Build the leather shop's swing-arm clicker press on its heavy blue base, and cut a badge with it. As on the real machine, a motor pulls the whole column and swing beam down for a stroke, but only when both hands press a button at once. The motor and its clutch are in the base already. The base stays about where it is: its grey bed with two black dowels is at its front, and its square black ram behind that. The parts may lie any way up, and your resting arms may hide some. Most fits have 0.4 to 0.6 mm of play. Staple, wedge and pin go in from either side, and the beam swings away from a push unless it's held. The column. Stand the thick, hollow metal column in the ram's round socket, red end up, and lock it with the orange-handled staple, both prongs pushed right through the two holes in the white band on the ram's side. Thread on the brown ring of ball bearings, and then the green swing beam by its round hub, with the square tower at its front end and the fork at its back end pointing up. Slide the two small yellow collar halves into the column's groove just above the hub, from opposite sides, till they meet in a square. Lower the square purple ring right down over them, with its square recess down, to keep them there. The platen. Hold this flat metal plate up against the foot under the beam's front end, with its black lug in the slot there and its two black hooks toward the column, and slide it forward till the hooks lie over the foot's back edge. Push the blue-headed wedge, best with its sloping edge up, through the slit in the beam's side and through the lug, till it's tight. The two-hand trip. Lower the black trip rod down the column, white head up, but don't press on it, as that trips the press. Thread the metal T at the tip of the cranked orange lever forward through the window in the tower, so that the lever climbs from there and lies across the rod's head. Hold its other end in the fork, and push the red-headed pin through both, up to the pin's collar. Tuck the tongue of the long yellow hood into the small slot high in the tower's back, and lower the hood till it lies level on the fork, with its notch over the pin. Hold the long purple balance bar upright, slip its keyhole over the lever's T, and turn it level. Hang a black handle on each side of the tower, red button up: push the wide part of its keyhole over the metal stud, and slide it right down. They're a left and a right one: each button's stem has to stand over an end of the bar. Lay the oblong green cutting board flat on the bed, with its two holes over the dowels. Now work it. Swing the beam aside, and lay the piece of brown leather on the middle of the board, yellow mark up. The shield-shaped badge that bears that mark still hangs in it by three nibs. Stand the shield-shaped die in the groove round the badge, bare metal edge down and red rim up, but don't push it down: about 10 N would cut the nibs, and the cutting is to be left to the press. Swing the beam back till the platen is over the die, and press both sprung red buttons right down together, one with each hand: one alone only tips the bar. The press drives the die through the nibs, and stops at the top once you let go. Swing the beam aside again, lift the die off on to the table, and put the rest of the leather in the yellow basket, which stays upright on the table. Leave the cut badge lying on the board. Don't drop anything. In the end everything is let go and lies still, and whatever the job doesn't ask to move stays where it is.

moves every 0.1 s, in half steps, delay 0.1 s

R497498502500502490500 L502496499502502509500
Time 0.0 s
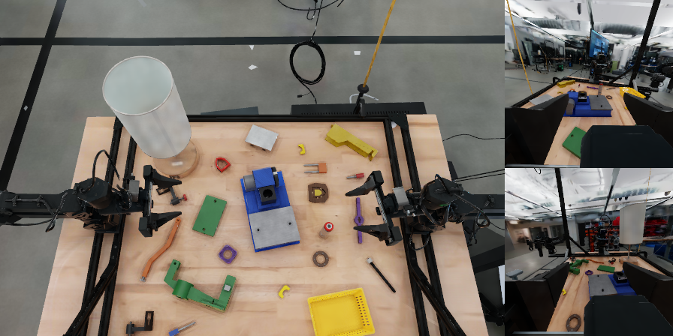C566 R557707315401495486486504599080 L454712325599501510510489401080

R496496505501502482500 L505494496503502518500
R495494506503504470500 L506490495503504528500
R492494509504504465500 L507490492504504532500
R490494507504504465500 L506488495504504535500
R492494509504506465500 L507488492504506535500
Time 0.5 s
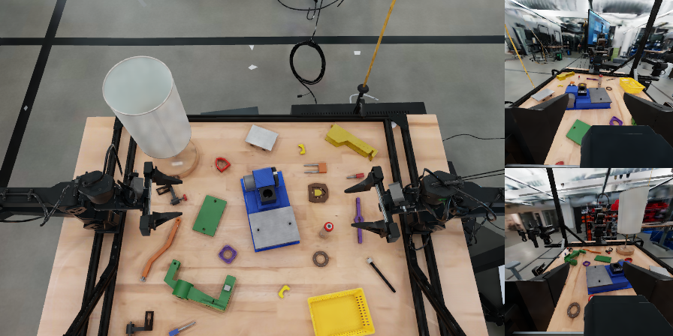C566 R555705316402516489490504599080 L455710324598520508510493401080

R493494508502504463500 L506488495505506536500
R493494510504504462500 L506488491503506538500
R494494509504504462500 L507488492502506536500
R493494508505504464500 L507488492501506534500
R494496509505504464500 L506490495501504534500
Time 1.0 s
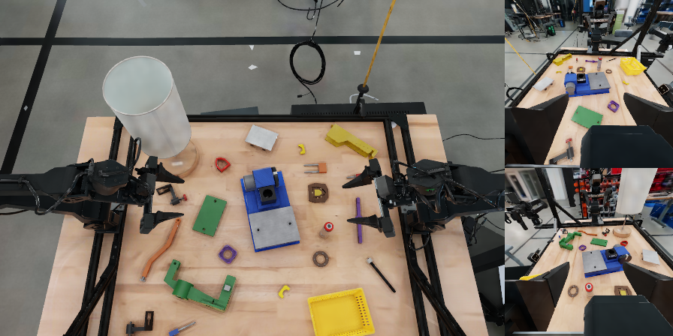C566 R553704318412547494495503600080 L457707323587549505507498400080

R494494509504504465500 L504488492502506536500
R494494509504502465500 L505490494501506534500
R494496509505502466500 L504490495501506532500
R495496506502502473500 L504494495499504526500
R498496504502502479500 L502492496499504518500
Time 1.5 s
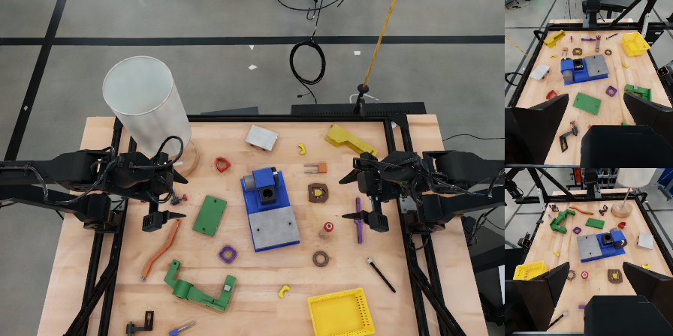C566 R551704321431572499498500600080 L458705322568573502502501400080

R498498501502500489500 L500498497498502511500
hold
hold
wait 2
R503502500498500491500 L499502498500500510500
R504504499498500481500 L497504500502500519500
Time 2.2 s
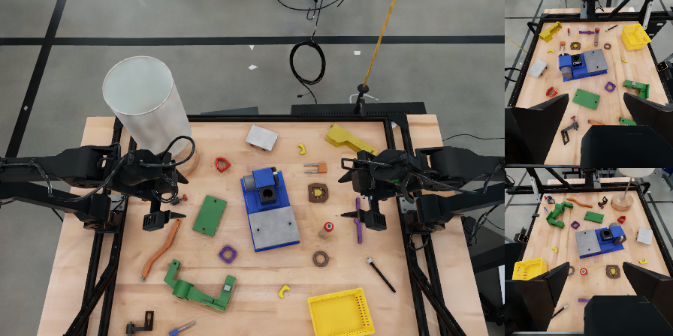C566 R551703321437577500499500600080 L458705321563578500501500400080

R507506500500500473500 L493506500500500527500
R507506500500500467500 L491508502500500533500
R507508500500500463500 L491508502500500537500
R509508498500500463500 L492508499500500537500
R510508500500500463500 L492506499499500536500
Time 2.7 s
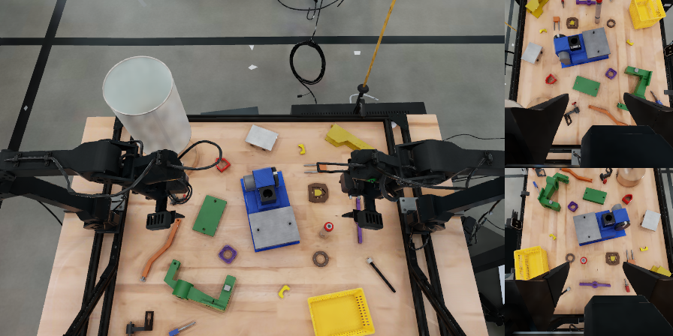C566 R553705321459591499499500600080 L457706321540592500500500400080

R510508500500500463500 L491506502499500536500
R508506501499500466500 L491506502501500534500
R508504501500500470500 L493506500501500532500
R507504500499500476500 L494504499501500524500
R506504498500500480500 L494502499500500520500
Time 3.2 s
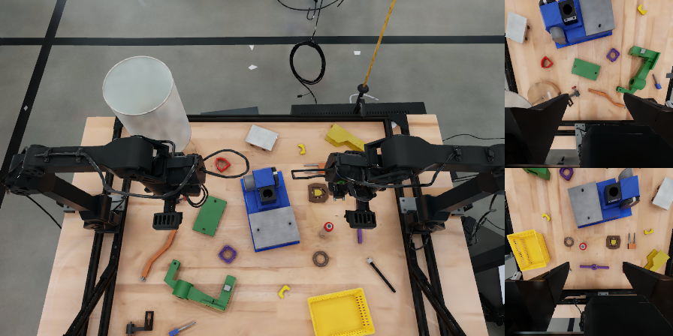C566 R555707321487599499499500600080 L454708321512599500500500400080

R502502499500500490500 L497502500500500510500
hold
hold
hold
hold
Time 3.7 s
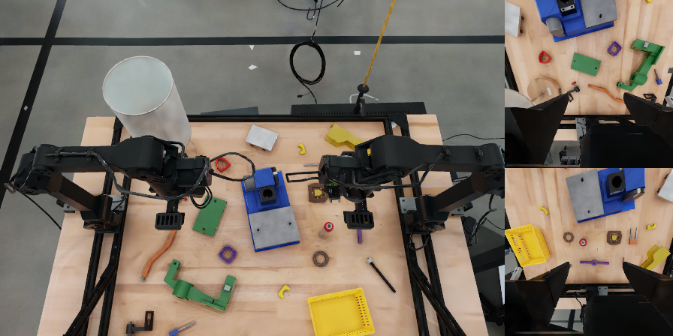C566 R555707321493600499499500600080 L454708321506600500500500400080

R500530493500498503464 L501502502501500492500
R498558487500498507463 L503504500500500483500
R497548490499498506476 L504502499499500486500
R497548490500500507494 L503504498500500483500
R496560488500500510500 L503504498499500478500
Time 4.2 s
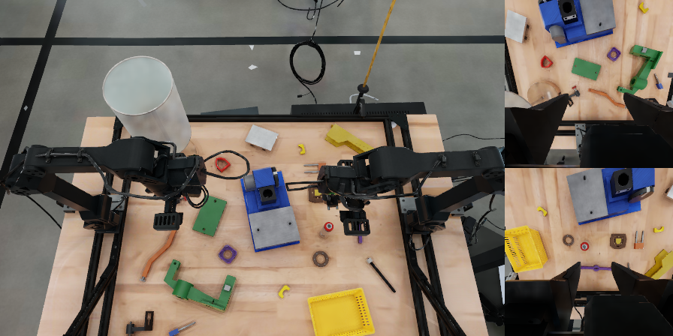C566 R555716319489599499498501600044 L454709321515599501500501400080

R495574484500498510500 L504504499499502476500
R497548490499498506500 L503502500501502484500
R497548490499498506500 L503504500500500483500
R496554488499498508500 L503506500500500480500
R498558487500500507500 L504504499500502480500
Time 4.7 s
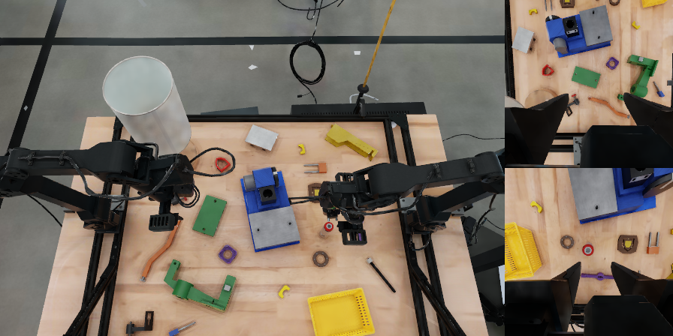C566 R554730316483599499496501600044 L455710321531595500500501400080

R498540491500500507500 L502502499501500484500
R500534493 L503502498500500483500
R498528494500498503500 L504502499500500483500
R499524496500500503500 L503502500499502486500
R499520496 L501502502500500487500
